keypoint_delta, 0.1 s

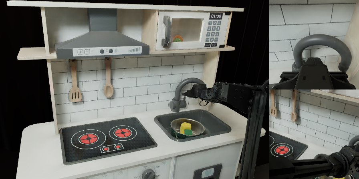R 227 328 805, -22 34 91, 97 1 23, 0. Camera 410, 1 37 93, 100 -4 0

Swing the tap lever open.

R496500508
